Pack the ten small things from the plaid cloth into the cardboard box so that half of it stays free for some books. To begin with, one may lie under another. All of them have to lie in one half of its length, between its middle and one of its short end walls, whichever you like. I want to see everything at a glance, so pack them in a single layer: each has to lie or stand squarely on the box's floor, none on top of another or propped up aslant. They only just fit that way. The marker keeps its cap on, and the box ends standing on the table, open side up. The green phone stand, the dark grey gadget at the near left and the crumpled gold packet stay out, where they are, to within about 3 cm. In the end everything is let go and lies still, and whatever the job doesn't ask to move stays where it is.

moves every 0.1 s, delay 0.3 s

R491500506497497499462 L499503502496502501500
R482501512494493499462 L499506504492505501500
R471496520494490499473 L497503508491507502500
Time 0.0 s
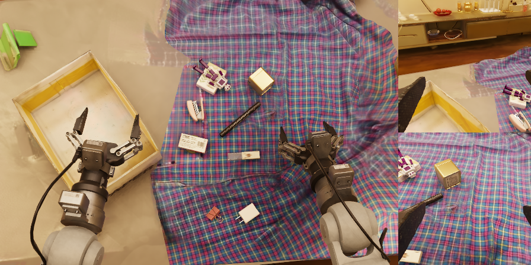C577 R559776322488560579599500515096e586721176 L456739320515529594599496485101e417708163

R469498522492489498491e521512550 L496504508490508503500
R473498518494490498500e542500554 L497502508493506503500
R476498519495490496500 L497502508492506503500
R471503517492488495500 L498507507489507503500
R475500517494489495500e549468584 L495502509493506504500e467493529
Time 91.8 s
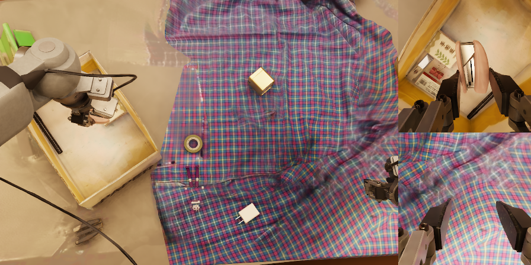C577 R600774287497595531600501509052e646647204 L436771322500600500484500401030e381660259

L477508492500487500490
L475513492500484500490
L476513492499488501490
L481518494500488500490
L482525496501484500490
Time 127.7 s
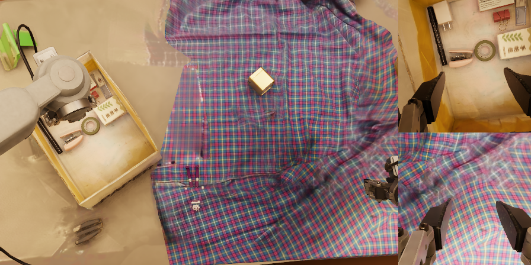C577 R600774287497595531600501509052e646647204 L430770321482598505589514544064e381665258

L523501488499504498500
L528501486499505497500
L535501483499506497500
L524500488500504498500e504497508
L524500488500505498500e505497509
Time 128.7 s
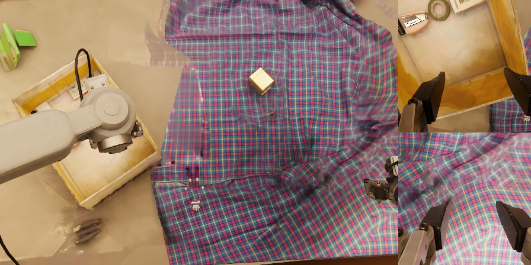C577 R600774287497595531600501509052e646647204 L457770307491600504596507528064e386668264

L535503482499506497500
L523502488499504498500
L522504488499504498500e510499513
L528506487499505498500e514501516
L533506484498507498500
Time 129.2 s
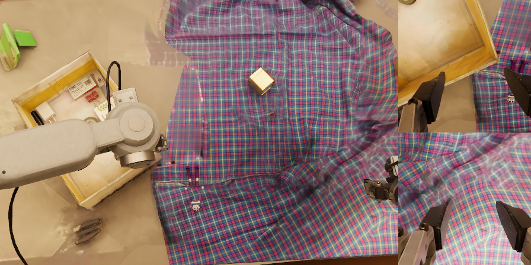C577 R600774287497595531600501509052e646647204 L470772299496600503598504519064e392671270

L522504490499504498500
L521509489499502498500
L526513487499503499500
L531516484499504499500
L519512490
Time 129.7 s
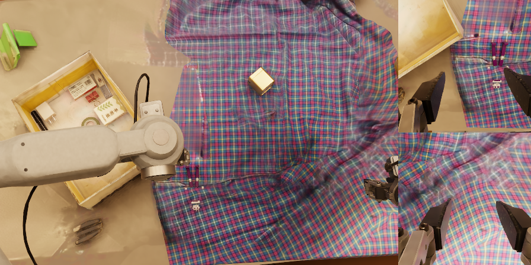C577 R600774287497595531600501509052e646647204 L482774294499600501599501513064e398673275

L514518492
L516526493e518511509
L518529489e520513510
L510520494
L504519497
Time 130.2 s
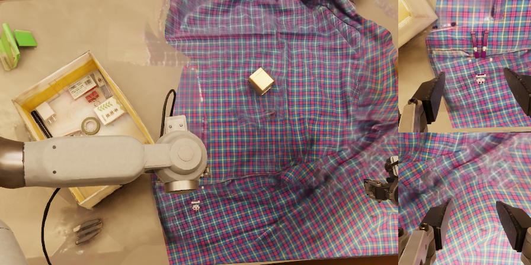C577 R600774287497595531600501509052e646647204 L493783288500600500600500509064e406680279

L502520500
L500520499
L500516500
L500513500
L501510499
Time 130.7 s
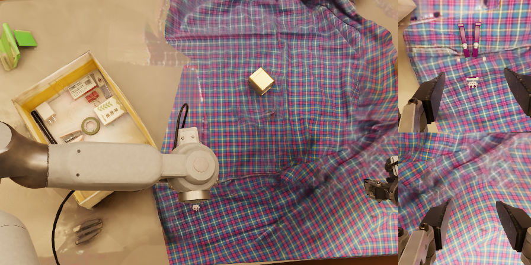C577 R600774287497595531600501509052e646647204 L496793286500600500600500509064e412684281

L500509499e503499503
L500508500e503498503
L499507502
L500507502
L500506501
